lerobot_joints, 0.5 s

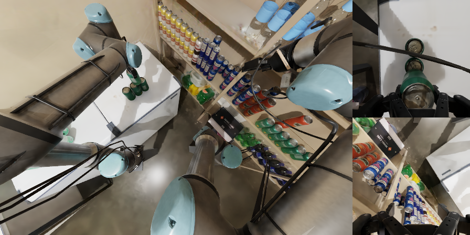R joints 45 -127 112 -95 -71 -41, 370 -359 421, 46 0 -89, 0 100 0, 88. L joints 70 -83 101 -108 -90 33, 542 245 213, 0 -1 -100, 80 60 0, 63. Camera 76 2 768, 27 -5 -96, -6 -100 3
{"right_j1.pos": 45.2, "right_j2.pos": -127.1, "right_j3.pos": 111.6, "right_j4.pos": -95.1, "right_j5.pos": -71.1, "right_j6.pos": -41.1, "right_grip.pos": 100, "left_j1.pos": 70.1, "left_j2.pos": -82.6, "left_j3.pos": 100.6, "left_j4.pos": -108.2, "left_j5.pos": -90.1, "left_j6.pos": 33.1, "left_grip.pos": 72}

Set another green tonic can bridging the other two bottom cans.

{"right_j1.pos": 45.2, "right_j2.pos": -127.1, "right_j3.pos": 111.6, "right_j4.pos": -95.1, "right_j5.pos": -71.1, "right_j6.pos": -41.1, "right_grip.pos": 100, "left_j1.pos": 70.0, "left_j2.pos": -82.4, "left_j3.pos": 100.8, "left_j4.pos": -108.5, "left_j5.pos": -90.0, "left_j6.pos": 33.1, "left_grip.pos": 100}
